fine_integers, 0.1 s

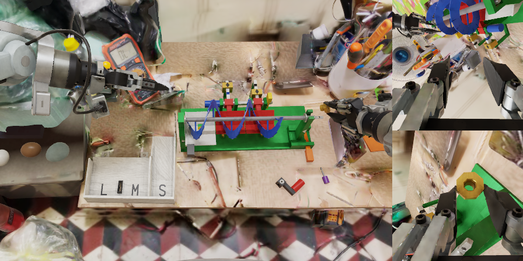R 527 -276 107, 64 31 -71, -59 -40 -70, 28. L 504 130 231, 12 -87 -49, 50 48 -72, 35. Camera 103 46 844, 44 1 -90, 1 -100 -1
52707,-27562,10674,-21248,11925,-5801,2786,50397,12967,23124,5477,23701,-13372,3531

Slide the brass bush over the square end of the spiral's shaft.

51598,-28228,10767,-20155,10888,-5151,0,50402,12947,23145,5471,23692,-13377,3592
